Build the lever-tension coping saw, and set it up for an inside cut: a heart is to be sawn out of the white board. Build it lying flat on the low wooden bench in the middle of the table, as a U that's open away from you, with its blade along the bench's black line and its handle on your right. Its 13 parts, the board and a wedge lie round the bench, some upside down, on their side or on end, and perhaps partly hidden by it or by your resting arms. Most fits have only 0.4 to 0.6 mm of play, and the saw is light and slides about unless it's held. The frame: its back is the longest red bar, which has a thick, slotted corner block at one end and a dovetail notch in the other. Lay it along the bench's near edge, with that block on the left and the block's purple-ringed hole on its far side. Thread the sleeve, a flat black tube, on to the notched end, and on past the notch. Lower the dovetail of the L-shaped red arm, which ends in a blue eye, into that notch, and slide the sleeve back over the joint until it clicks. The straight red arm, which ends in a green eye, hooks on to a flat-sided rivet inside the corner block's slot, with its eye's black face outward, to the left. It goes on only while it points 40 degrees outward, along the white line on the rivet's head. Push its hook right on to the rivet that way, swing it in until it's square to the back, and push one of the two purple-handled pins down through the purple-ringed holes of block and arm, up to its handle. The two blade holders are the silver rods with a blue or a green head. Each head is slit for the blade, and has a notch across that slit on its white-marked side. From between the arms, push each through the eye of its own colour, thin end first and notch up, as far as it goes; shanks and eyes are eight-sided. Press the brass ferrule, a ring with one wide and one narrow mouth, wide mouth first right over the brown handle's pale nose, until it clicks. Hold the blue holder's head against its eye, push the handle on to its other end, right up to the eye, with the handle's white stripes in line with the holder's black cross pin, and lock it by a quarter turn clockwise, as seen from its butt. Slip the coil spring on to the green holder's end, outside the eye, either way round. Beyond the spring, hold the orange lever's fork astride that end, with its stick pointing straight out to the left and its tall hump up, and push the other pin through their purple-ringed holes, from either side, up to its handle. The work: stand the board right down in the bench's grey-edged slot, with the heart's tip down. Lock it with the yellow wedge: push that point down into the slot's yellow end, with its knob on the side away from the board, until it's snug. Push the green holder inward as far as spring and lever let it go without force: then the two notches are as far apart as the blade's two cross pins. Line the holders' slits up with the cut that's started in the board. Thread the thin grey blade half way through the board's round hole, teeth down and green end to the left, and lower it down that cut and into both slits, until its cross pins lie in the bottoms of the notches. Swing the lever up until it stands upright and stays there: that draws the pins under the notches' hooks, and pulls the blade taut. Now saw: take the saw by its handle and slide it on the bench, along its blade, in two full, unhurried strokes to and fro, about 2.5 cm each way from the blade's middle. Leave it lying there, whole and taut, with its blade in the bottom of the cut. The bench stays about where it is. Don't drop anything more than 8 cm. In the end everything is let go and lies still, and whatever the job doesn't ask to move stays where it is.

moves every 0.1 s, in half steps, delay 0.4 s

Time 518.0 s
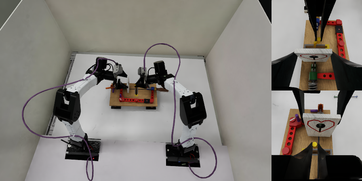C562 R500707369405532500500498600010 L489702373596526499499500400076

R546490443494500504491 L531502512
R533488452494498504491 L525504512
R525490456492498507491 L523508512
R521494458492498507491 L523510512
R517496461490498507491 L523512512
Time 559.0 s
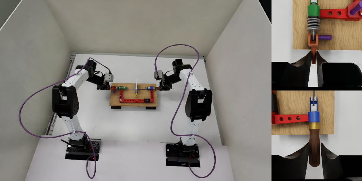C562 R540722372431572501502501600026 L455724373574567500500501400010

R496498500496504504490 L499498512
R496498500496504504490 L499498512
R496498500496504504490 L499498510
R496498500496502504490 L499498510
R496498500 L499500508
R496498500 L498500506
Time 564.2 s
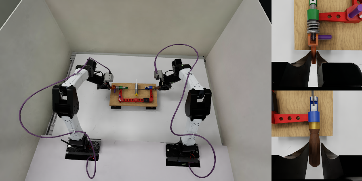C562 R539722373430571500502501600026 L456723373575567501499502400010

L498500502
L496500502
R502500498 L496500500
L496500500
R502500498 L496500500
R504498498 L494502500
L496502500
L496502502
L496502502
L496502502
L496502502
L496502502
L496502502
L496502502
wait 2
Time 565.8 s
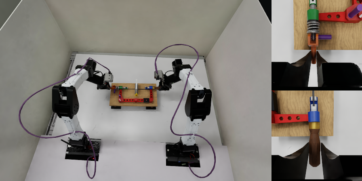C562 R540723372429571500502502600026 L455723373575567501498503400010

hold
hold
hold
L500500502500500500514
L500500502500500500507
L500500502500500500506
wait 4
L500500502500500500507
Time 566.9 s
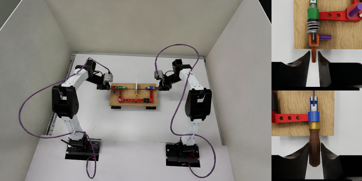C562 R540722372429571500502503600026 L455723373574567501499503400017

L500500502500500500507
L500500502500500500506
hold
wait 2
L496494502
L492490503
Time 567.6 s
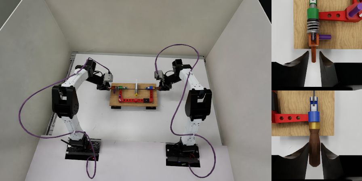C562 R540722372429571500502502600026 L455723373574567501499502400024

L486484501
L482480499
L478474498
L474468496
L464472503496494504500
L454480507493486509500
L445512520489468519500
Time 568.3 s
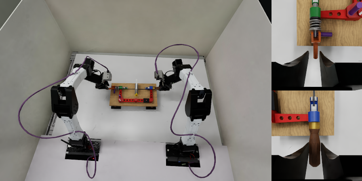C562 R540722372429571500502502600026 L452720374574567502499504400024

L438538531488450527500
L437554543488434529500
L433560551492424529500
L432546561500416524500
L431530571508412522500
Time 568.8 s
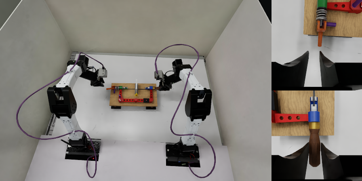C562 R540722372429571500502502600026 L445716377571570507506503400024

L435516575513410515500
L437508577519408511500
L439500573522406504500
L439494571526406500500
L439482573530406496500
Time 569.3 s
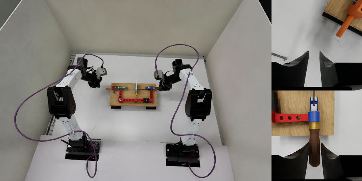C562 R540722372429571500502502600026 L433728384549583528550500413024

L441474572535408491500
L443468570539410487500
L445462566543412483500
L448456562545418481500
L452452560547424481500
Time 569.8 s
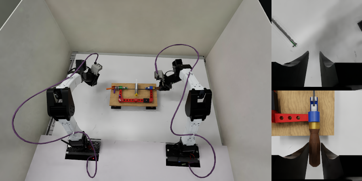C562 R540722372429571500502502600026 L424732391528582550582506444024

L462464555541440483500
L470476550537452487500
L477494548531468490500
L483516541524478494500
L488520531518484497500
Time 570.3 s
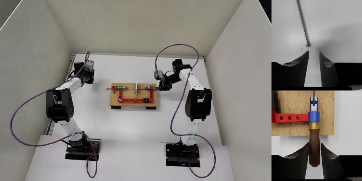C562 R540722372429571500502502600026 L417732397507573568599505485024

L489520521512488497500
L493510513510490497500
L493500515512492499500
L493502513510492499500
L493502513510492499500
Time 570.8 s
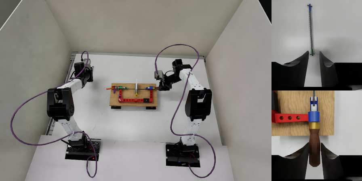C562 R540722372429571500502502600026 L414732403500565576600502499024

L495504510508492499500
L497502510508494499500
L499498508506498500500
L500494506
L500494506
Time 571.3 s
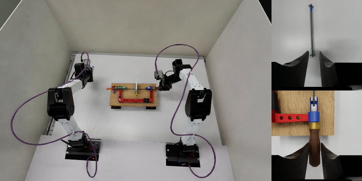C562 R540722372429571500502502600026 L414733403498564577600501502024

hold
hold
hold
hold
L500508506
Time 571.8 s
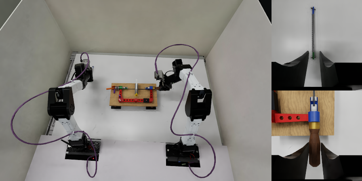C562 R540722372429571500502502600026 L413733405497561579600501503024

L499516512
L497522518500500500500
L494520527
L494508534
L493498539508498501500
L495488538510498501500
L496488532510500501500
L496490528508500501500
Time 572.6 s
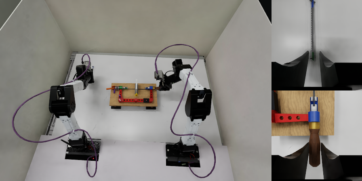C562 R540722372429571500502502600026 L413740405497565576600501504024

L496494528508500499500
L496494528508500499500
L498496524506500500500
L499496518
L499496512
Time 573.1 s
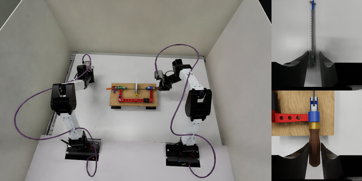C562 R540722372429571500502502600026 L413742408496564577600501504024

L501498510
L501496508
L501496508
L500498506
L500498504
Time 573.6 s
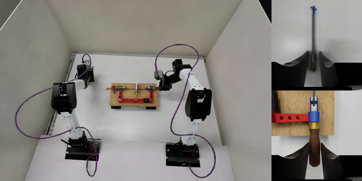C562 R540722372429571500502502600026 L412742410496562579600501504024

hold
hold
hold
hold
L500498498500500500489
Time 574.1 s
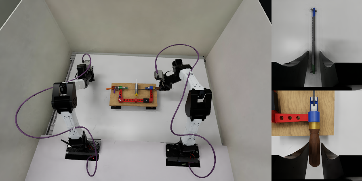C562 R540722372429571500502502600026 L412742411496561579600501504024

L500498498500500500489
L500498500500500500492
hold
hold
hold
hold
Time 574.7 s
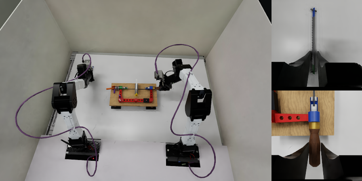C562 R540722372429571500502502600026 L412742411496561579600501504014

hold
hold
hold
hold
L500498500500500500494
L500498500500500500494
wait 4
L500498500500500500494
L500498500500500500494
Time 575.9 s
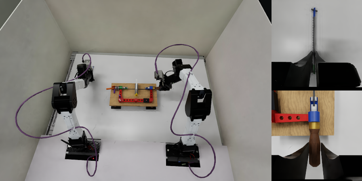C562 R540722372429571500502502600026 L412742411496562579600501504006

L500498498500500500496
hold
hold
hold
hold
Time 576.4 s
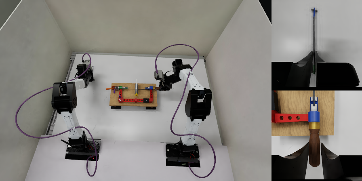C562 R540722372429571500502502600026 L412742411496562579600501504005

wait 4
L500498498
L500496498
L500492498
L500490498
L500484500
L500480502
L500478502
L498476506
L499476508
L499476510506500502497
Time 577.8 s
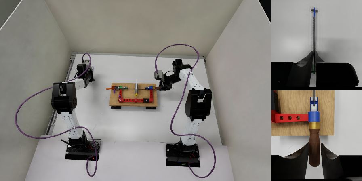C562 R540722372429571500502502600026 L412742410496563578600501504004

L499476512506500502497
L499478514508500501497
L499478514508500501497
L501478516508500501497
L501478514508500501497
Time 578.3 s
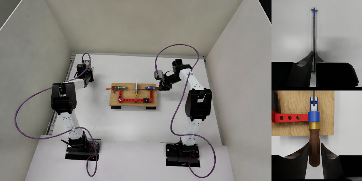C562 R540722372429571500502502600026 L412741409496564577600501504004

L501478514508500501497
L501482514506500502497
L501486512
L501494508
hold
hold
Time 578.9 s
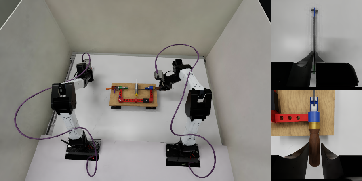C562 R540722372429571500502502600026 L412740410496563577600501504004

hold
L500504500
L500504498
L500506498
L502506498
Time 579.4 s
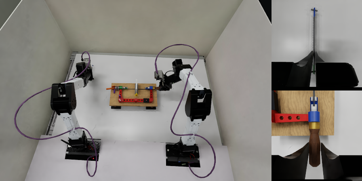C562 R540722372429571500502502600026 L412738411496562579600501504004

L502506498
L500506496
L500506496
L500494498
L502484500
L502468500
L502454498
L508448497496508502497
L516448495494514504497
L527460488488526507497
L539472479481536511497
L556476470477548512497
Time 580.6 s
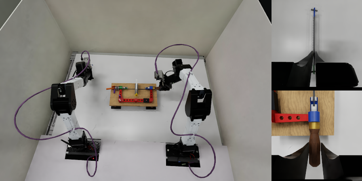C562 R540722372429571500502502600026 L412734411495561579600501505004

L568472465473558514497
L579462454473570514497
L586456446471578514497
L593454431471586512497
L597456421471592510497
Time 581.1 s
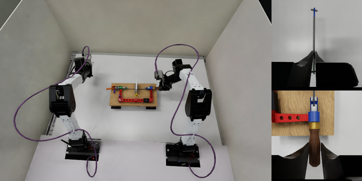C562 R540722372429571500502502600026 L416727411503566575599508489004

L600462407470596506497
L601464396472598502497
L602464386474600496497
L604462380477600492497
L603454374481600485497
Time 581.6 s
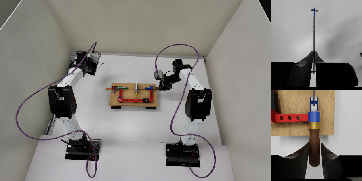C562 R540722372429571500502502600026 L429717406526575561584514447004

L605450370482600479497
L603446368486596473497
L603446368490594467497
L602466380490576469497
L603480394488562469497
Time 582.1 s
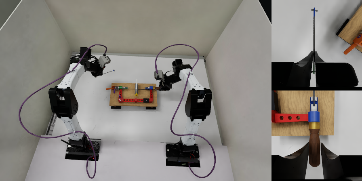C562 R540722372429571500502502600026 L444710392551579534544509411004

L593496421488540475497
L580510438486526479497
L561522450485514485497
L549524462487508487497
L542516469487504487497
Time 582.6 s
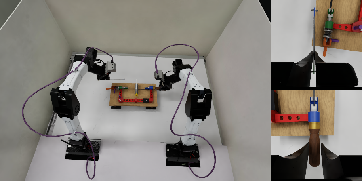C562 R540722372429571500502502600026 L460705380568573509505508400004

L536510471487502489497
L528504472487502489497
L520502470485502489497
L516502469485502491497
L514500467483502491497
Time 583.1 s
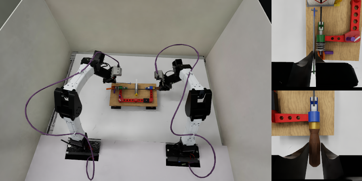C562 R540722372429571500502502600026 L468709377570572505500508400004

L512500465483502491497
L511502463483504491497
L512500465483504491497
L510498471487504493497
L507496479490502495497
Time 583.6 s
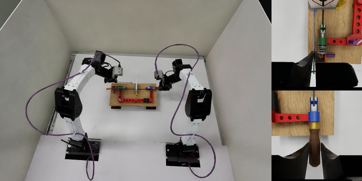C562 R540722372429571500502502600026 L469709378570571506500509400004

L503498486494502498497
L499500492
hold
hold
hold
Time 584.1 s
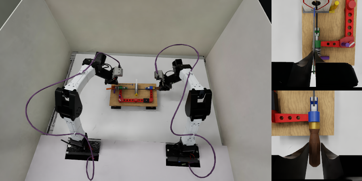C562 R540722372429571500502502600026 L470710374573568501499502400004

L498500504
L498500504
L500500504
L500500504
hold
L498500504
L498500504
L500500506
L500500506
L504502506
L506504506
L511506507
L511508507
L511510509
L511514509
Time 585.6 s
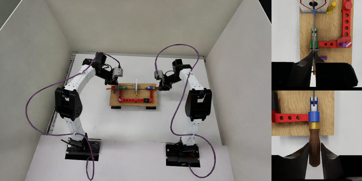C562 R540722372429571500502502600026 L471710373573568499498501400003

L509516507
L508518505
L504520504
L502522502
L498520504
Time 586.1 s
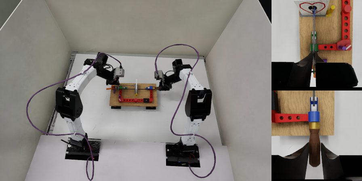C562 R540722372429571500502502600026 L473709373574568499497502400003

L498518504
L496514504
L496514504
L496514504
L496514504
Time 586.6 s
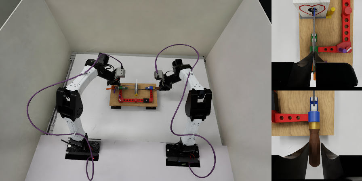C562 R540722372429571500502502600026 L474710373574568499497502400003

L498510504
L498508502
L500506502
L500506500
L500504500
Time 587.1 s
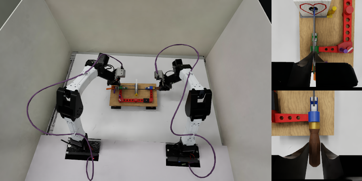C562 R540722372429571500502502600026 L474711373573568500498502400003

L500504498
L500504498
L500504498
L500504498
L500504498
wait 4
L502502500
L504502502
L508502501498498500498
L512502501
L516498503
L516498505
L517498507
L519498509
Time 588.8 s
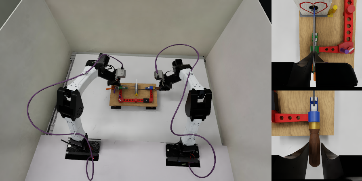C562 R540722372429571500502502600026 L474712373573569500499501400003

L523498508
L529498508
L533496508506502496498
L537496507506504494498
L537494507506504494498
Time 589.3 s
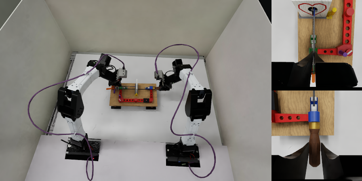C562 R540722372429571500502502600026 L476712372572570500500500400003

L539492507505504492498
L539490507507506489499
L539488509507506489499
L539486509507506487499
L539486509507506487499
